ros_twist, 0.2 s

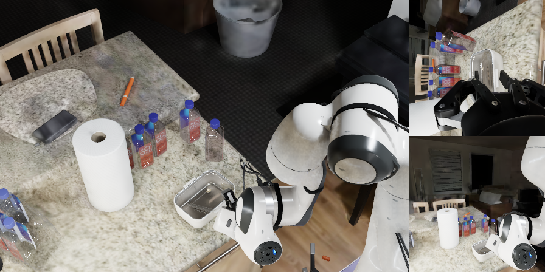R 437 98 116, 76 -35 -55, -60 -4 -80, 48. Camera -168 702 1365, 51 -43 -75, -64 -77 0

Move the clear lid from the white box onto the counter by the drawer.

twist: {linear: {x: 0.001, y: -0.001, z: 0.002}, angular: {x: 0.00, y: 0.00, z: 0.00}}
gripper: {position: 0.048}
